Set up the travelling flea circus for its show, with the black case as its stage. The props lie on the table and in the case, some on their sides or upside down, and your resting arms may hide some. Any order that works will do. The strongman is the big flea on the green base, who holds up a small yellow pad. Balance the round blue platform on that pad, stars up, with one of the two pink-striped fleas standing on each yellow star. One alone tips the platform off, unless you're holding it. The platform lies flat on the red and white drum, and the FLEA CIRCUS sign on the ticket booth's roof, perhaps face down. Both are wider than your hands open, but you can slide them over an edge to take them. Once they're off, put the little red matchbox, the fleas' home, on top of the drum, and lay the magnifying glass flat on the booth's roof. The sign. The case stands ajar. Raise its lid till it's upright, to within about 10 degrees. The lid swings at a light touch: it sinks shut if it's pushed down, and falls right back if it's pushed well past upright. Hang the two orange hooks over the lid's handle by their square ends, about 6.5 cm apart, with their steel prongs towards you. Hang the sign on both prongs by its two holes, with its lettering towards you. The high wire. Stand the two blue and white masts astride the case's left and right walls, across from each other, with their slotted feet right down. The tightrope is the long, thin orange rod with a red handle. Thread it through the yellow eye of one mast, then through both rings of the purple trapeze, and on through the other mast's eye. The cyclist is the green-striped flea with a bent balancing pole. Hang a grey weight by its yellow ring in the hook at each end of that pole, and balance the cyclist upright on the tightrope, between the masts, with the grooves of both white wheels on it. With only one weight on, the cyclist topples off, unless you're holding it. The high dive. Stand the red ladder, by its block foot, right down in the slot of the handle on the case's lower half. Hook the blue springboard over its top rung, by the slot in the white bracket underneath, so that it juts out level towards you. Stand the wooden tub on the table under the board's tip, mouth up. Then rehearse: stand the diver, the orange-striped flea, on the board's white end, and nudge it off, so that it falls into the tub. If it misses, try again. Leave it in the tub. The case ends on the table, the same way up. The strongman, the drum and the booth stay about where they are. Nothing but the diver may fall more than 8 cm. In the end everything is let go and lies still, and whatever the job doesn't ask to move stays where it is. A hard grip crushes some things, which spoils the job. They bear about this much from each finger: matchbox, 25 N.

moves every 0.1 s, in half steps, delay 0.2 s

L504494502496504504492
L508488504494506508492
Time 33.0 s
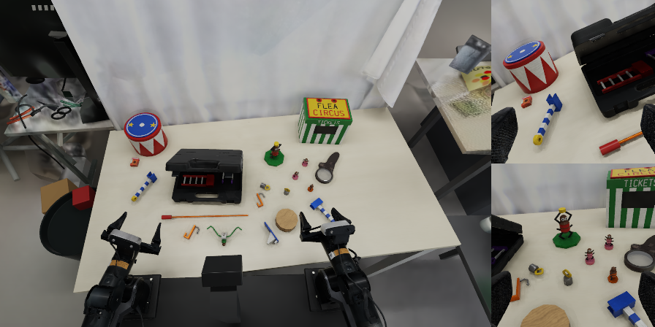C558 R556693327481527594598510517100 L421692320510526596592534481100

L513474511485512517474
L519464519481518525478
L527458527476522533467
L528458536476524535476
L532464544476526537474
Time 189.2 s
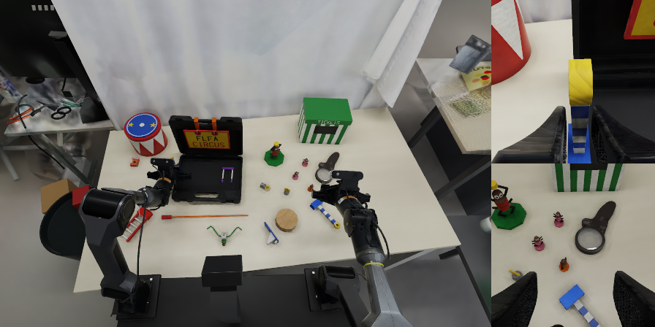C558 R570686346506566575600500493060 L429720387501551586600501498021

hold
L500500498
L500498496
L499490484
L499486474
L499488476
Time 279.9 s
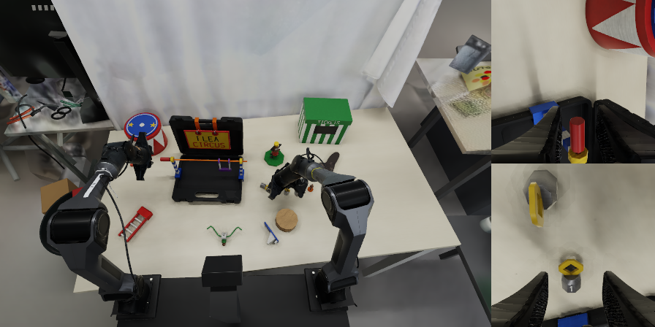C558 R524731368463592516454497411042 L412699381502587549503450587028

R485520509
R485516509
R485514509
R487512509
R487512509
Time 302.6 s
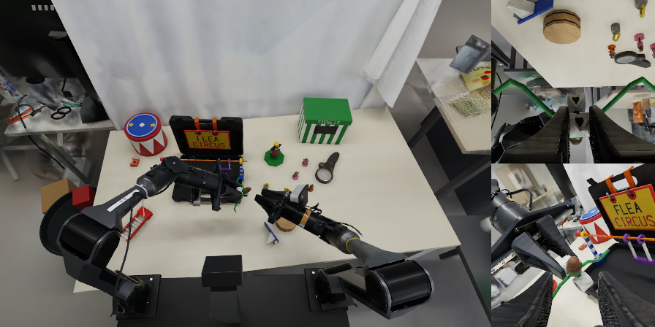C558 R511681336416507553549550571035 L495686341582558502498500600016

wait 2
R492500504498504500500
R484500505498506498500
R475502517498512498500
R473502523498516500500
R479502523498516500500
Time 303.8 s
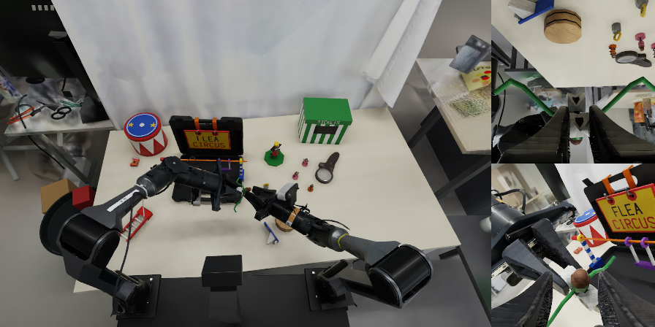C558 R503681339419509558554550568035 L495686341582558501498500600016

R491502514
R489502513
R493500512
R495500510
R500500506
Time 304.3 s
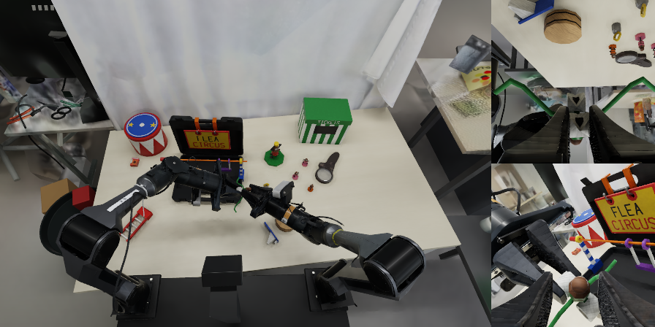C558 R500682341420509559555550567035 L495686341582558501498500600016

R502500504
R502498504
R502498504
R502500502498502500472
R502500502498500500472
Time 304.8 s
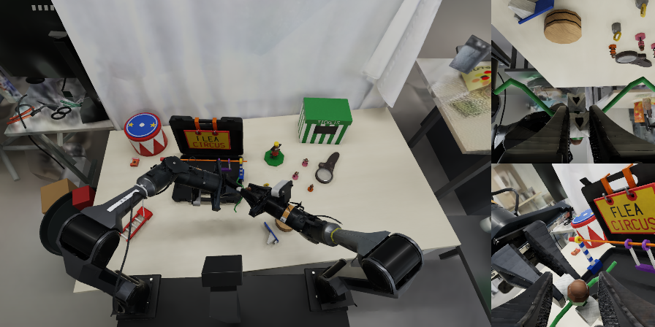C558 R500682342420509559555550567035 L495686341582558501498500600016

R502500502498500500485
R500500500500500500493
R498500498500500500493
R500500500500500500493
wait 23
L500500502500500500514
hold
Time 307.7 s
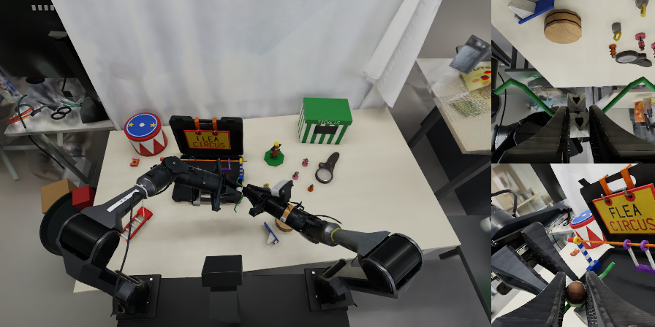C558 R500682342420509559555550567015 L495686341582558501499500600016

hold
L500500500500500500491
L500500500500500500490
L500500500500500500495
hold
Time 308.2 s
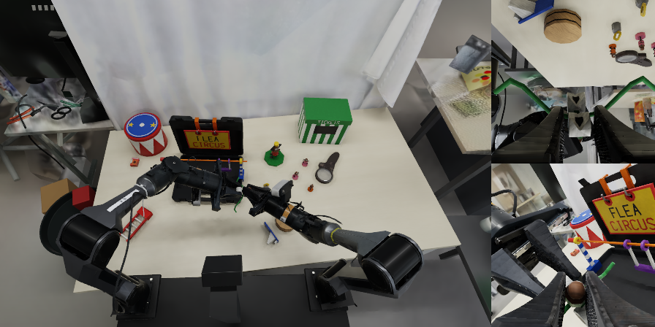C558 R500682342420509559555551566015 L495685341582558501499500600022

hold
hold
R500500502 L500500500500500500510
R502500504 L500500500500500500510
R504502508502500496490 L498500500500500500505
R505506512502500494490
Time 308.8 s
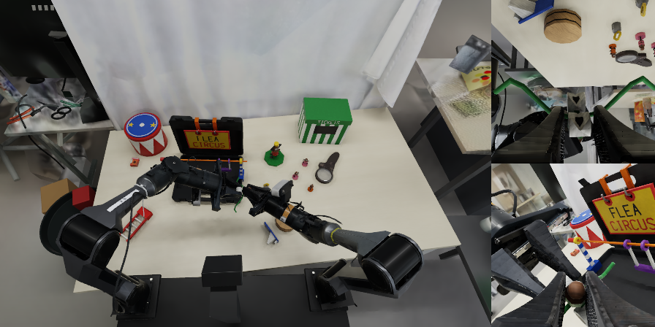C558 R500682342420509559555550566015 L495685341582558501499500600026

R507508514502500492490 L498500502
R507510516505500490490 L496500502
R507510516505500490490 L490494501
R509512521505502490490 L484490501
R515516527505504486490 L472480497
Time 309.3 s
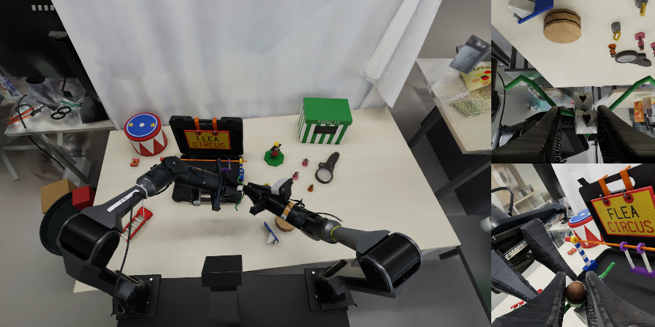C558 R500682344420510559556547569015 L495685341582558502498500600028

R518520535505504482490 L462472492
R525528549509504474490 L450466491502504502500
R527532558514502467490 L444466497506502504500
R529534564518500461490 L463486510518504507500
R532536570520500457490 L487506519528508507500
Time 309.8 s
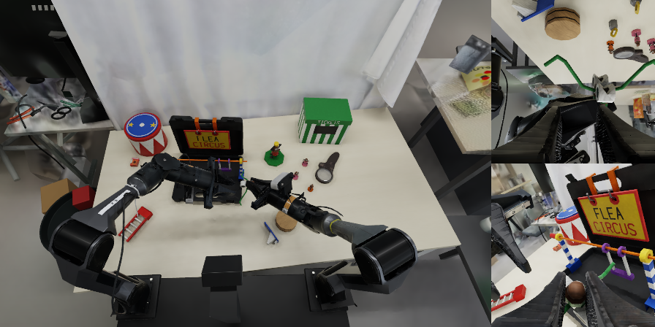C558 R503685351422516560562537569015 L489681341582557502499499600029

R523528549516500469490 L497514516524508507500
R523530551516500469490 L509524525530508510500
R527532560516500467490 L518538529535508512500
R523526551513500473490 L519536525530508510500
R521534553511500475490 L517540525527508511500
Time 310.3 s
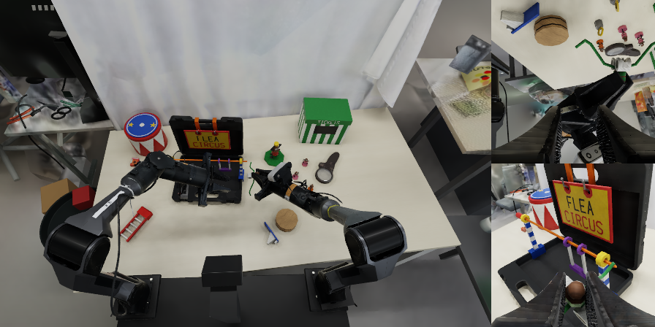C558 R508691363427527563567513573015 L487680343581559507504483598029

R521540559511500475490 L517544523527508511500
R521542563511500473490 L517544521527508511500
R523548563511500473490 L517546523529508514500
R523552563509498474490 L517548523531508516500
R521548555507498478490 L515544521527508515500
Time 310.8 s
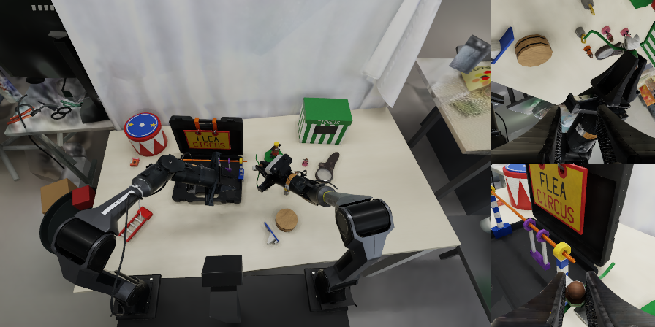C558 R512699375433535565568494573015 L491685348578561515512462592029

R521546551507498478490 L517548521531508518500
R521548549507498478490 L519552521537510520500
R520544537507498484490 L519556523541514524500
R517538525505500488490 L517558523541514524500
R509528511502500494490 L515556521541516526500
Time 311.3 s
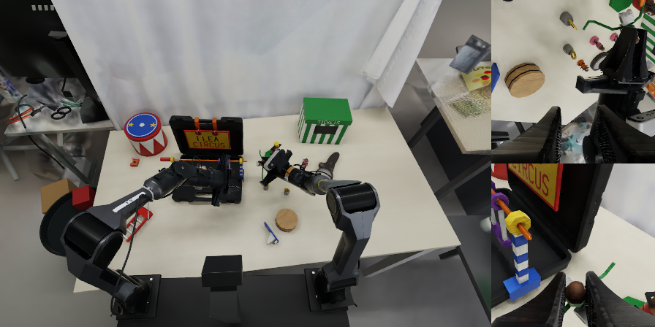C558 R515709386437542566564481574015 L496692352573564524524443579029

R506520504 L513556519541516528500
R504514502 L513554515540516530500
R504512502 L511554515540516530500
R504508500 L509552513540516530500
R504506498 L505550512540516532500
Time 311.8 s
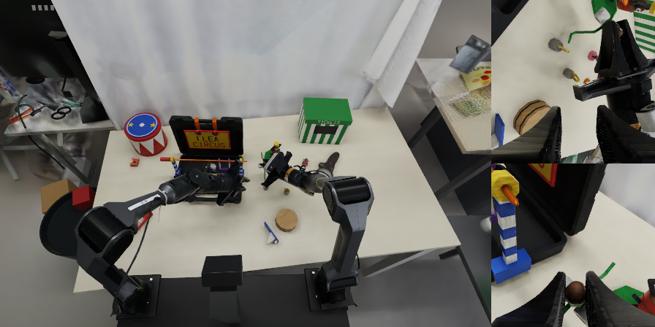C558 R517716388439545565562476575015 L500700355566567534543429556029

R502502498 L503548510538516534500
R502500498 L504546508538516534500
R504500496 L504544508538518534500
R502500496 L502544506540518536500
R502500496 L500542506538518536500
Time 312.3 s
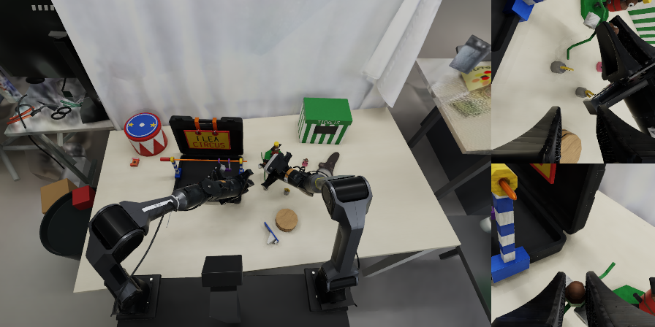C558 R517717388439544565562476575015 L503707357558568545562427530029

L498542504538518536500
L496538504538520538500
L496536502536518538500
L496534502536518538500
L496532500536518538500
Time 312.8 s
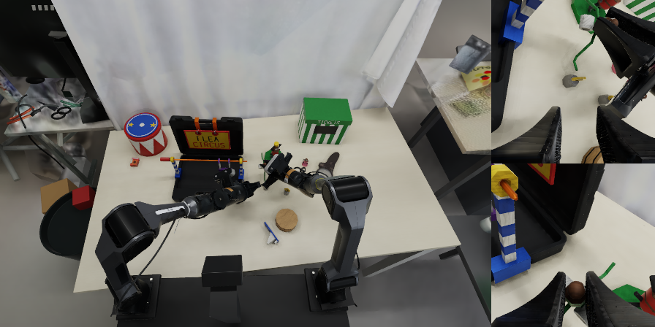C558 R517717387438543566563477574015 L505713357550567555579439503029

L498532498538518538500
L502532494538520536500
L508534492540522534500
L511534491540522532500
L511532491538522532500
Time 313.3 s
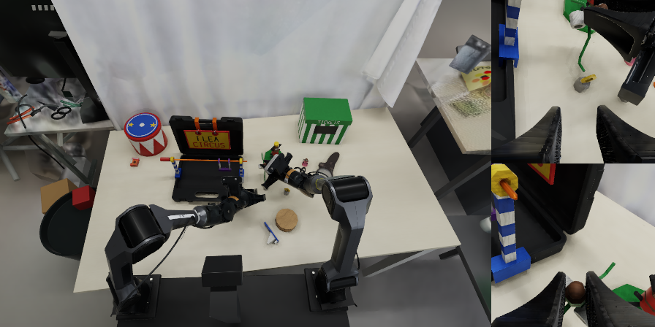C558 R517717387439543566563477574015 L506718356543564564590460480029

L510528493535520528500
L506522494529516524500
L504518494525514519500
L504518494523514517500
L504518494523514517500
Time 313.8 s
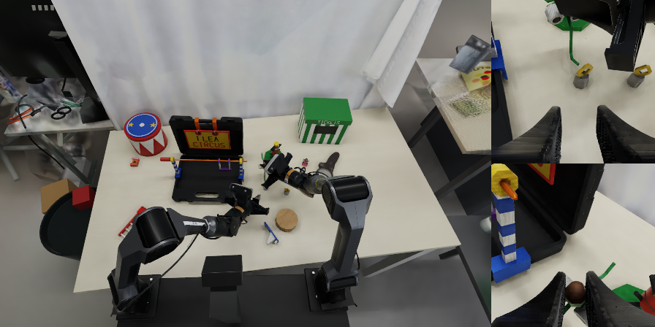C558 R517717387439543566563477574015 L509723354541556572591482462029

L504518494521512517500
L504516494519510515500
L502514496515508513500
L500510498512506509500
L498506498508506506500
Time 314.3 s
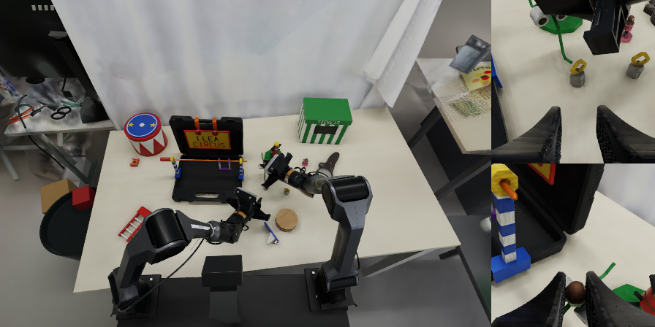C558 R517717387439543566563477574015 L511725354542552575589495454029

L498506498506504504500
L496506498506504504500
L496506498506502504500
L496506498
L498504498
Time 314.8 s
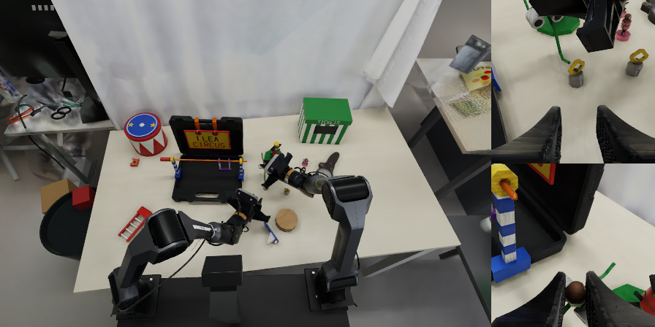C558 R517717387439543566563477574015 L511726353542550576588499452029

hold
hold
hold
R502500498
hold
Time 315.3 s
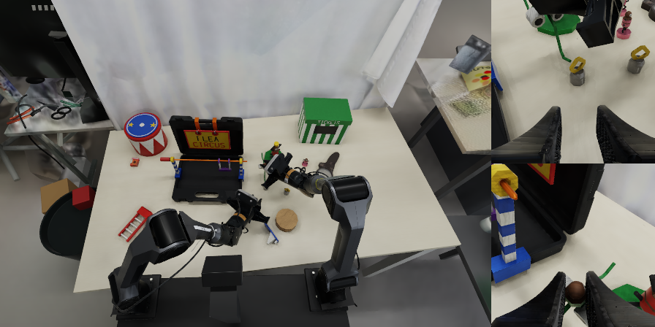C558 R517717387439543566563477574015 L510726353542549576587500452029

R502500494
R502500492498500500490
R502500492
R502496494
R502492494
R502490492
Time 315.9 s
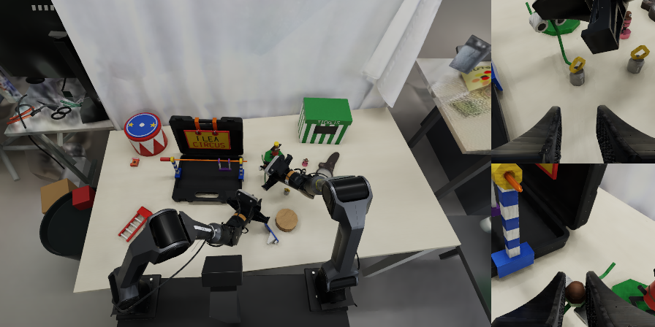C558 R517718386439545565563478574015 L510726353542549576587500451029

R503488488
R501486486
R501486484
R499484484
R499482486
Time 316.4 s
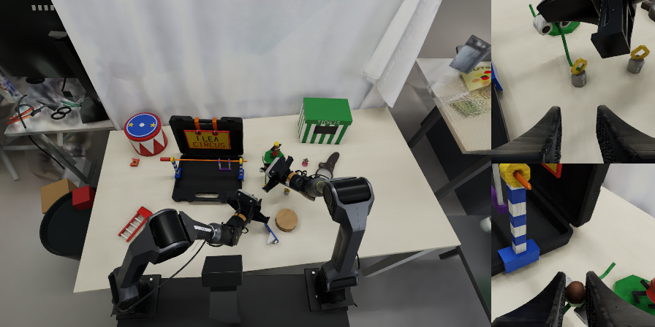C558 R518718384439545565563479574015 L510726353542549576587500451029

R499480488
R499478490
R497478490504498500490
R498474492
R500472494502496500490
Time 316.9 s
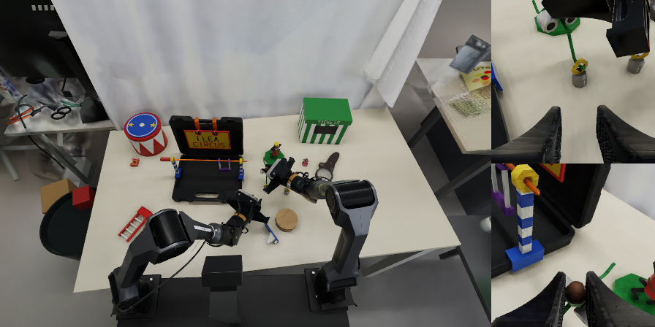C558 R519715381439544566564478574015 L510726353542549576587500451029

R498470496494494500490
R500470498486494499490
R502466506478498497490
R501464510472500495490
R503468512472502493490
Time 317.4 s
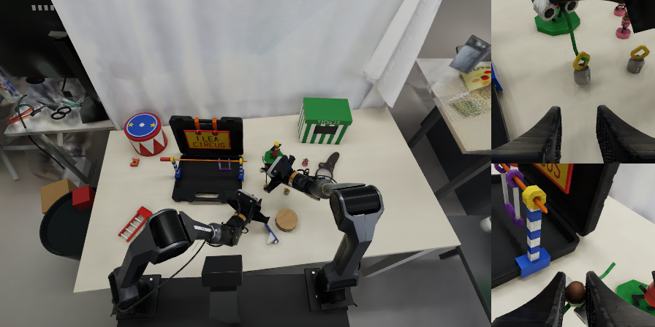C558 R518710380436546562561482577015 L510726353542549576587500451029

R505474510476502493490
R508482508484504495490
R508486508492504496490
R507488510
R507488510504504496490
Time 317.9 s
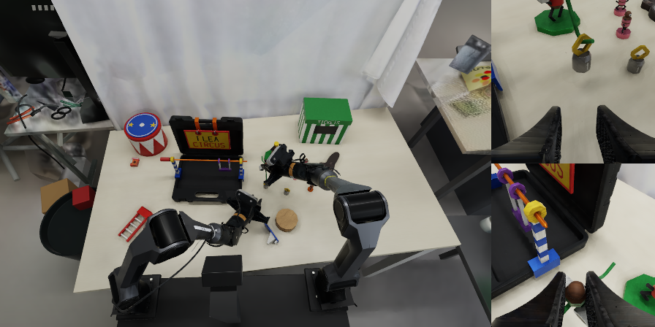C558 R517707380436557552560495580015 L510726353542549576587500451029

R507488512504504496490
R507488512504504496490
R505490510
R504494506
hold
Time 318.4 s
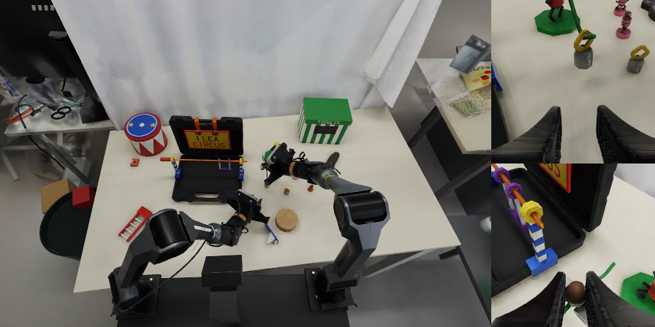C558 R518706381438558552561494579015 L510726353542549576587500451029

hold
hold
hold
R500498494500504498490 L500498496504504502500
R499498490502510496490 L498496492506508504500
R503498478500522492490 L499490484515518513500
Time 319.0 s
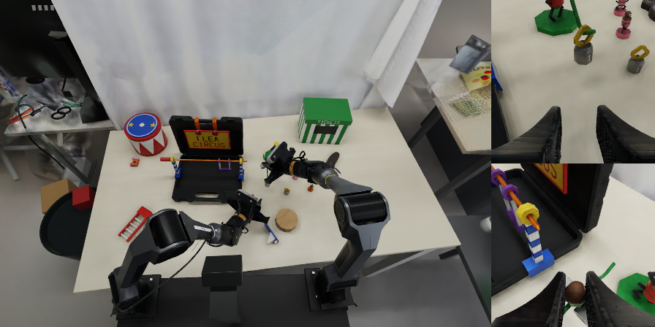C558 R518705382439558554561492579015 L510727353542549576587501451029

R504502464499532490490 L499484476523526517500
R508506458495538486490 L500476472529530520500
R512508459493540484490 L502468470531532518500
R516512459487540481490 L502466470533534518500
R516516457483540481490 L502466470533534520500
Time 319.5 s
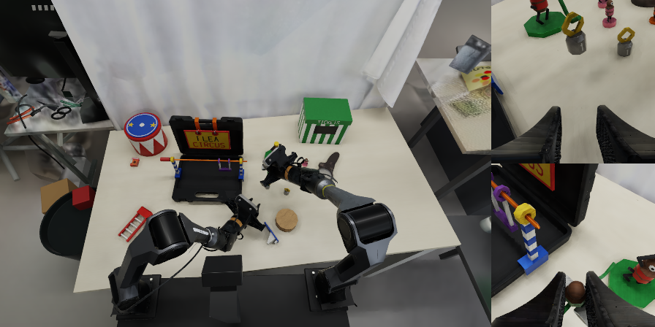C558 R519703377454561564574487566015 L509727349547546575578517440029

R518520457477538483490 L502466470533534520500
R518522457473538487490 L502466470531534520500
R516522461469536488490 L500468470531532518500
R512518465469534488490 L498468472531532518500
R512520469466532490490 L498468472533532520500
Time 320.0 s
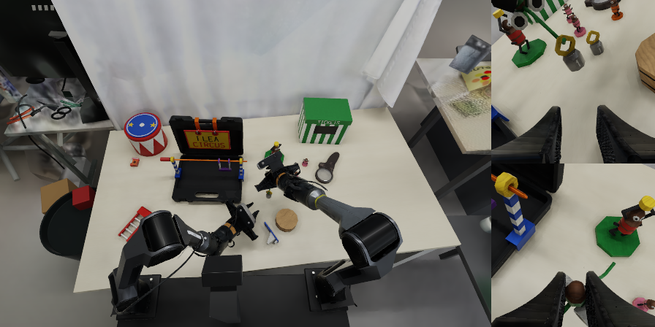C558 R522705370480573565588484545015 L508723342559540571557542429029

R512526471464530490490 L500468472533532520500
R512530471462528492490 L497472478527528515500
R511532473460526492490 L497474484523522513500
R511532473458526494490 L496478494516514507500
R511532473458526496490 L498482500510506503500
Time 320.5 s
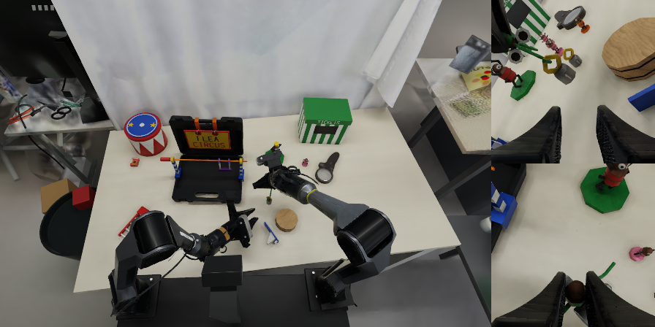C558 R525706365499586550596487526015 L508720335569536563532563429029

R511532475462522498490 L498484506
R511530481468518498490 L498486506
R509532486478510499490 L498486506
R504534492486506499490 L498486508
R504536496492502498490 L498490506
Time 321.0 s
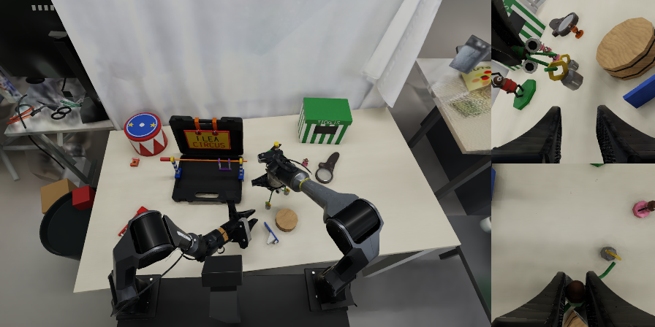C558 R526710361506596529599490512015 L508719334571536561526567430029

R502534500494500498490 L498494504
R502532500
R502530502
R504530500
R504532500
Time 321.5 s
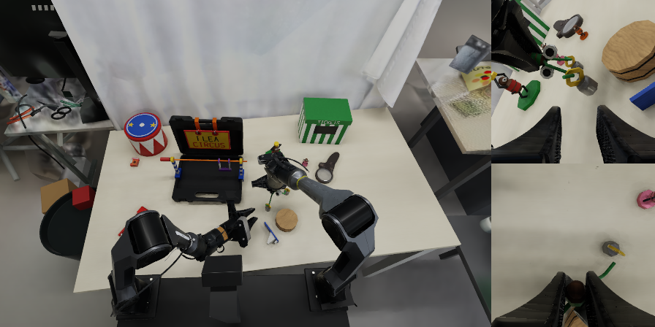C558 R527714361507597525599490511015 L507717334571534561527567431029

R504528500
R504522500
R504518498
R504516498
R504516498
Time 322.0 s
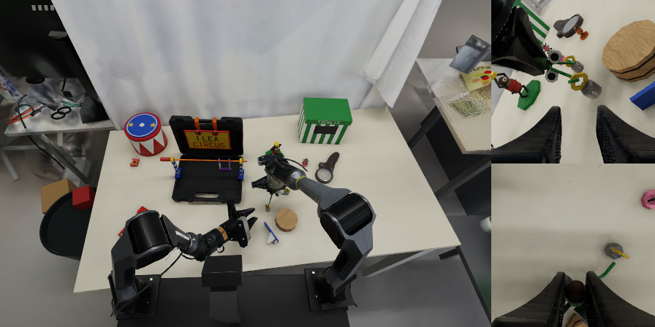C558 R527716361507597525599490511015 L507717334571534561527567431029

R504514498
R502508498
hold
hold
hold
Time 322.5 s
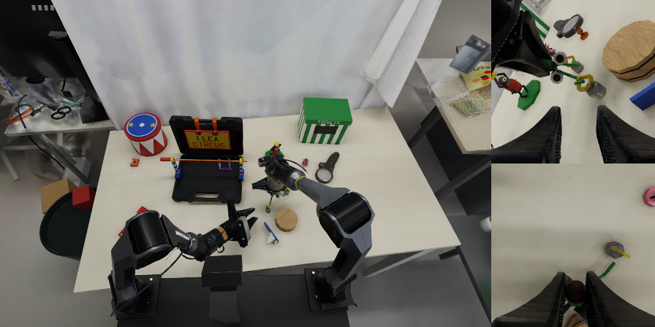C558 R527718361507597524599490512015 L507717334571534561527567431029

R500500502
R502502504
R504504506500502500490
R503504510
R503502510
R502498508
R499496510502502502490
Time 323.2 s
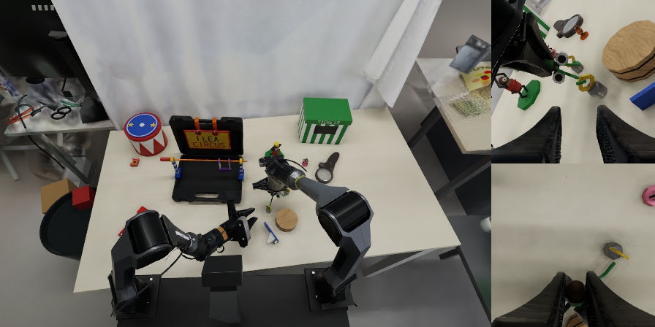C558 R528720361508597523599489511015 L507717334571534561527567431029

R499494510
R501492514502502502490
R501490518504504502490
R503490522504504502490
R503488522504504502490
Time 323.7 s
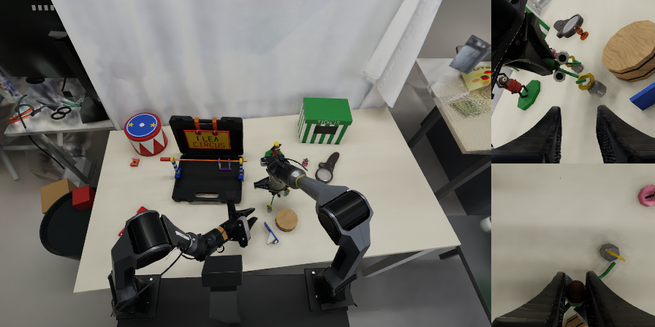C558 R529720362508597523599489509015 L507717334571534561527567431029

R503488522504504502490
R505488520504504502490
R503486516504504502490
R503482514504504502490
R501478512504500502490
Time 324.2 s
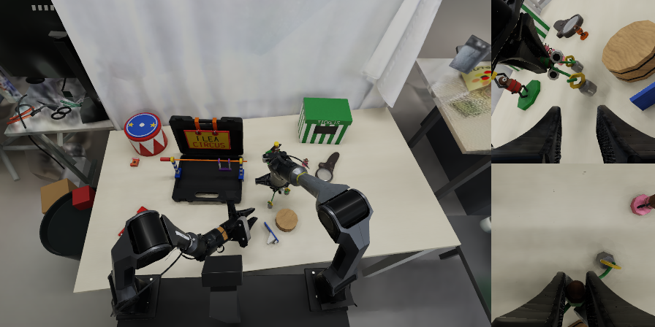C558 R531719365508597524599490506015 L507717334571534561527567431029

R501474510
R500468506502492500490
R498460502500486500490
R496456496510486503490
R497454490518490505490
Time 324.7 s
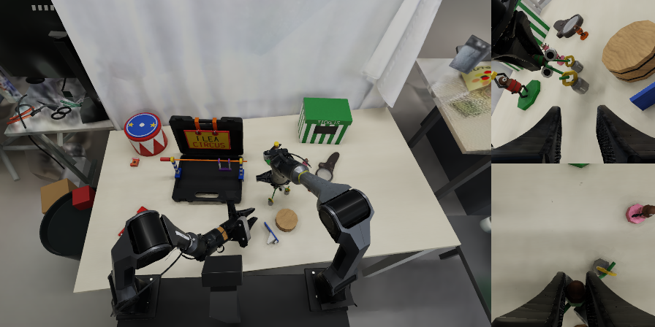C558 R531717367507596526599491507015 L507717334571534561527567431029

R497456488528494507490
R497458490534496508490
R492458492538498510490
R492456494537498512490
R492456494535498512490
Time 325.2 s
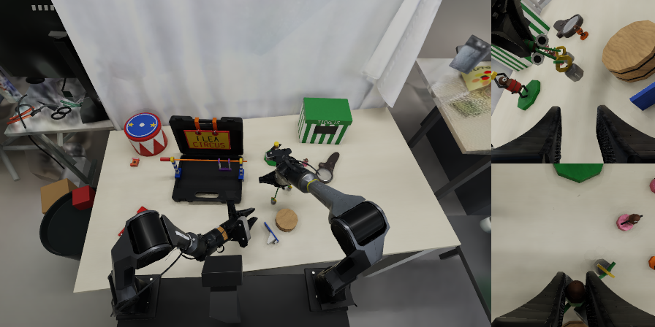C558 R532710365504592539599492510015 L507717334571534561527567431029

R492458494534498510490
R492468496526498507490
R492476500518498505490
R494482500510498505490
R494486500506498502490
